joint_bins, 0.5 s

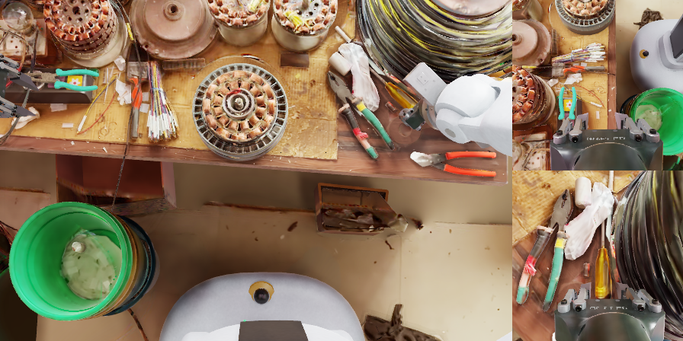R joints 35 52 -126 96 96 -18 12, 486 -293 433, 32 3 -95, 68 -70 21, 40. L joints 122 28 -54 -83 -41 -4 61, 453 386 597, -2 -31 -95, -100 5 0, 44. Camera 142 16 1583, 19 0 -98, -2 -100 0

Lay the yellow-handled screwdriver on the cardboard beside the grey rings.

127 128 128 128 128 130 130 0 128 128 128 128 128 128 128 113
